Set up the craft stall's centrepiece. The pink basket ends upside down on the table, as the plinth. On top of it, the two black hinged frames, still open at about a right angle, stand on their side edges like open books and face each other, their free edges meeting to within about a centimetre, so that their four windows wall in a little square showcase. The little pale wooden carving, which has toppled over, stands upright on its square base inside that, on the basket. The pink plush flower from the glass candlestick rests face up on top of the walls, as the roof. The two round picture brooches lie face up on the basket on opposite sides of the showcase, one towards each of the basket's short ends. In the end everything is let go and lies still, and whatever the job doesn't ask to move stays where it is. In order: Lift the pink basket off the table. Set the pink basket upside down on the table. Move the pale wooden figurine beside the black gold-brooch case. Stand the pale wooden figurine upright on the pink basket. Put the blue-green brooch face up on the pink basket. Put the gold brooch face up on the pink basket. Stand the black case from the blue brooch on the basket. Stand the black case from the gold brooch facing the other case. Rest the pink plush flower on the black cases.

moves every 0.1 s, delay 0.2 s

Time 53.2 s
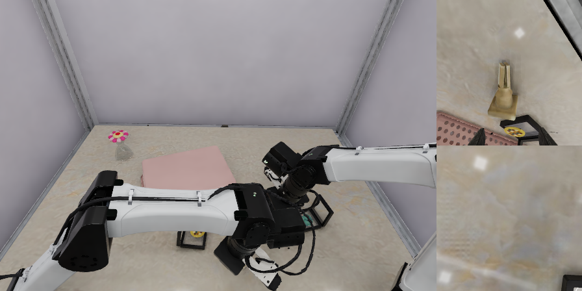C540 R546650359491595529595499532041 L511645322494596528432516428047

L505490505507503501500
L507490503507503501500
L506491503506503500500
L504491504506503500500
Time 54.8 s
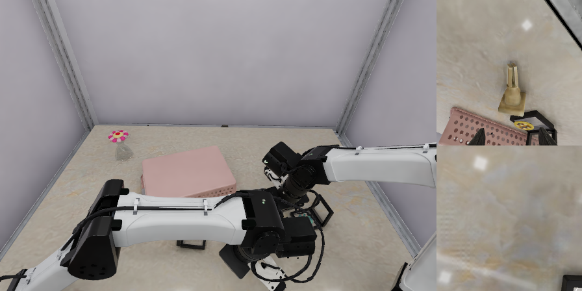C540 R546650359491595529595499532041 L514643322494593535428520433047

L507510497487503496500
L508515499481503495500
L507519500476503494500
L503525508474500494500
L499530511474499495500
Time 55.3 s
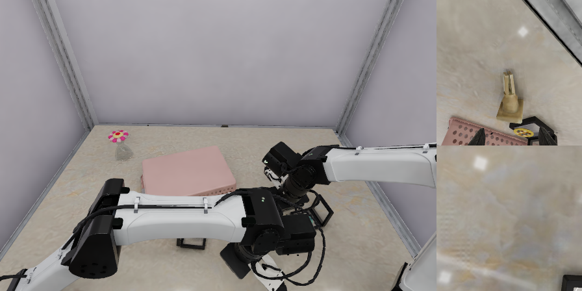C540 R546650359491595529595499532041 L515644321496596527426515434047

L499525506479499496500
L501525500485500497500
L502525496490501498500
L501527494492501499500
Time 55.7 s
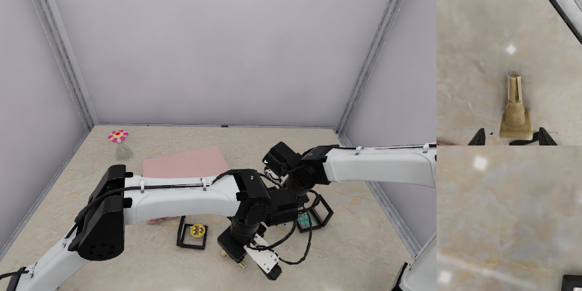C540 R546650359491595529595499532041 L514650327498600509429505430047

L499526495493500499500
L499522498494499499500
L500519498495499499500
L501517499495499498500
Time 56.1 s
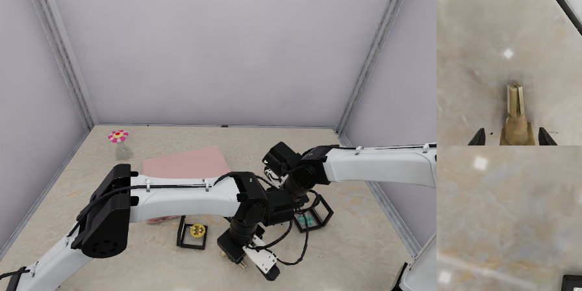C540 R546650359491595529595499532041 L514655327498600506428503431047

L499517499495498499500
L496517498495498500500
L494515497495498501500
L494513497495499501500
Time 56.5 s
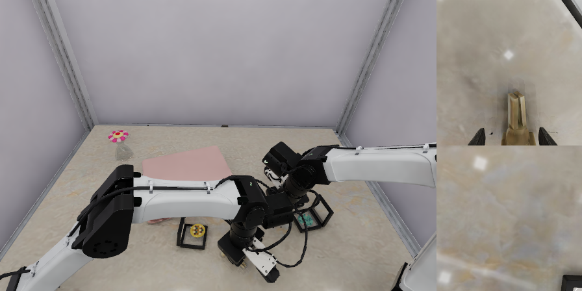C540 R546650359492595529595499532041 L515657327499600505428503431047

L495511497495499501500
L496510498495499500500
L496510498495498500500
L497510497495498500500
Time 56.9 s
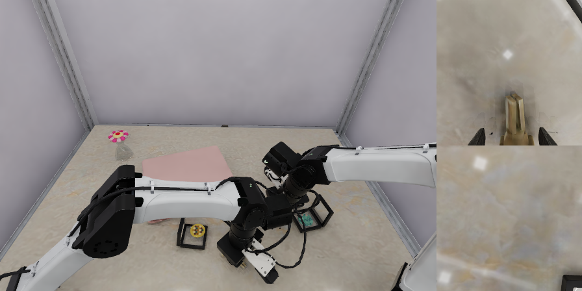C540 R546650359492595529595499532041 L514658327498600505428502431047

L496510497495498500500
L497508498496499500500
L498505498
hold
L502499499
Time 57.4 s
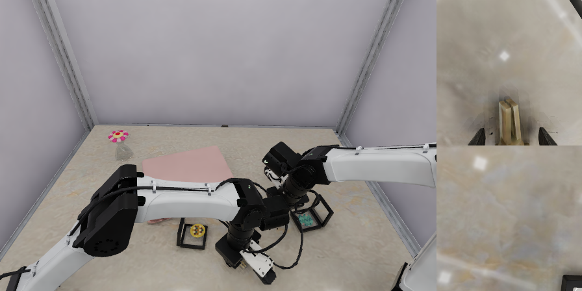C540 R546650359492595529595499532041 L513661327497600502429499430047

L501498499
hold
hold
hold
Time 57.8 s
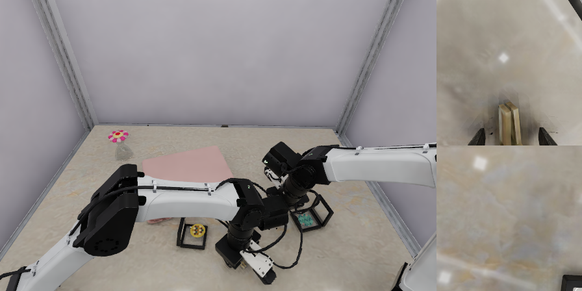C540 R546650359492595529595499532041 L513661326498600500429499430047

hold
hold
hold
L501499501
L501499501
L501499501
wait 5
L500499501501500500460
L500499501500500500460
L500499501500500500475
L500499501500500500487
L501499500501500500487
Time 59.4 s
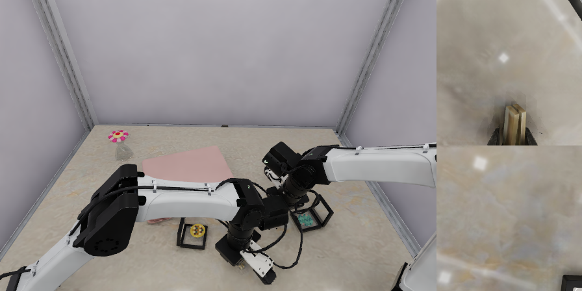C540 R546650359492595529595499532041 L513661326498600500429499430021

L501499500501500500487
hold
L501499501
L501499501
L501499501
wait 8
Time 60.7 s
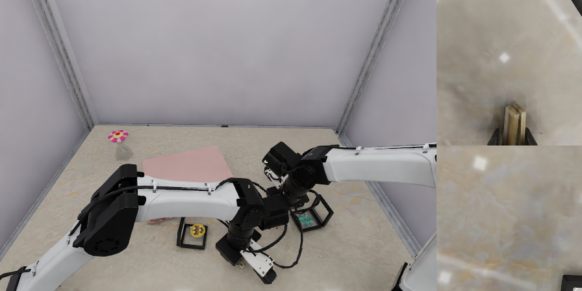C540 R546650359492595529595499532041 L513661327498600501429500430021

hold
L495491498499500502490
L490482497498500504490
L497476502500497498490
L504474508501494492490
L504472515503489486490
L504464522504485480490
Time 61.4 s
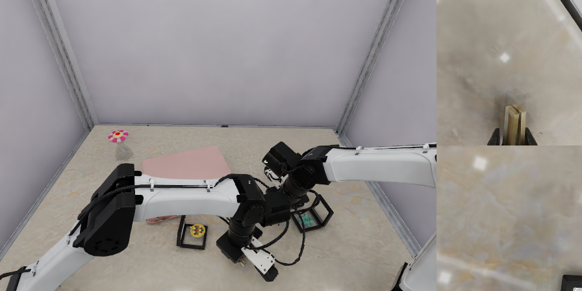C540 R546650359492595529595499532041 L514658327499600501429500430021

L498460527505482477490
L498458529505481474490
L496462529505480474490
L496467528505480474490
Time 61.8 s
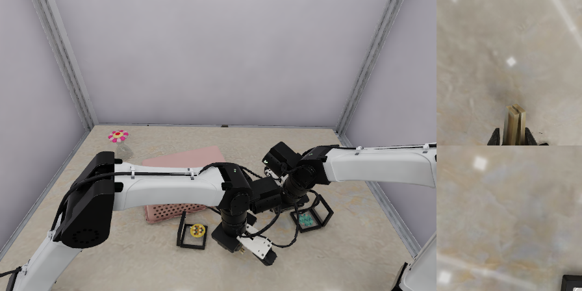C540 R546650359492595529595499532041 L512651332511599505439511422021

L495469528505480474490
L495470529505480474490
L495469530505480473490
L495468530506480472490
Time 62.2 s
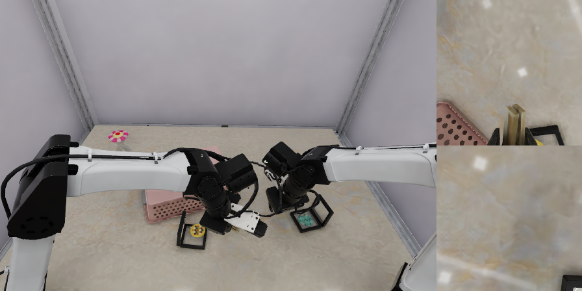C540 R546650359492595529595499532041 L508642340529595514458525413021

L494468530506480472490
L494469530506481472490
L494469532507481472490
L494470532507480472490
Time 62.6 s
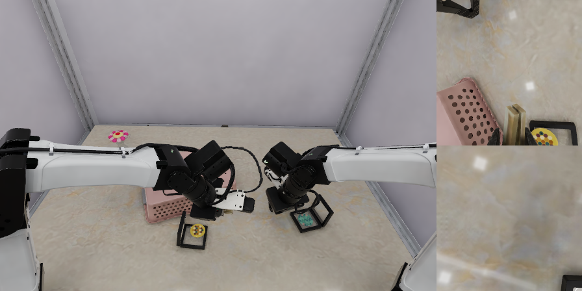C540 R546650359492595529595499532041 L503636348544586524482535408021

L492472532507480472490
L492471532508480472490
L491472532508480472490
L490471533509480471490
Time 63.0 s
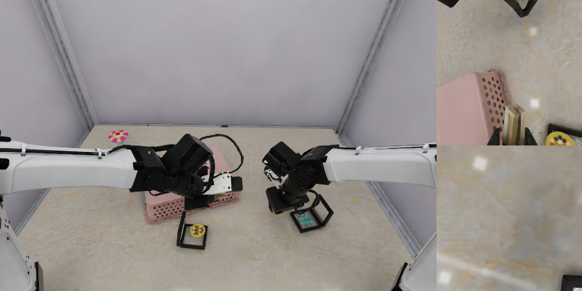C540 R546650359492595529595499532041 L499631356555575537506540409021

L489472533509480471490
L488472533509479471490
L487472533510479470490
L486471532510479470490
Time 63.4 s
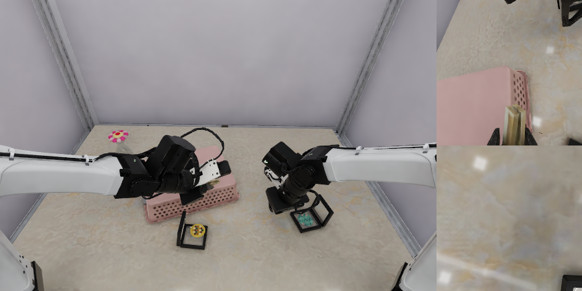C540 R546650359492595529595499532041 L495628364560562550531541414021

L484472531510479470490
L483471532511479470490
L482473531511479469490
L481477531511479470490
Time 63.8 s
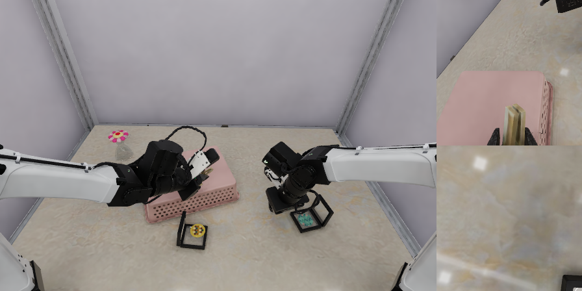C540 R546650359492595529595499532041 L491627372560547565554536424021

L480485530509479470490
L478491529508479471490
L476493528508479472490
L475492527509478471490
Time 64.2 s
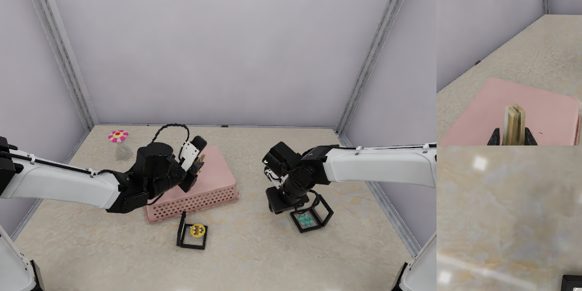C540 R546650359492595529595499532041 L487623380555529578574526438021

L474495528509478471490
L474498526508479473490
L476498519507483478490
L481499511506488484490
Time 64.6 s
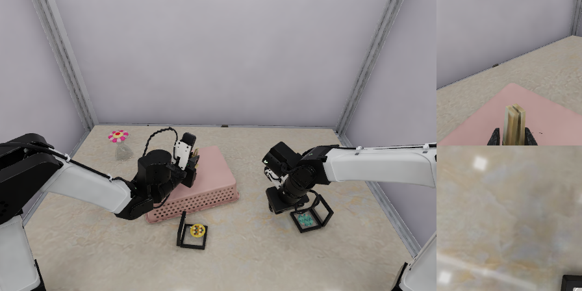C540 R546650359492595529595499532041 L483626389544515589588512454021

L488497506506493488490
L491501503505496491490
L493505502504497494490
L493505501504497495490
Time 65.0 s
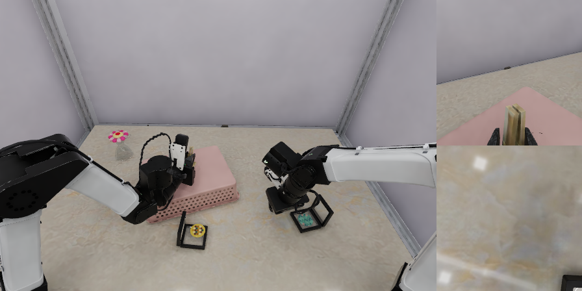C540 R546650359492595529595499532041 L479629393535509593593503464021

L493502500504498495490
L493501500503498496490
L493502499502498496490
L493504499502498497490
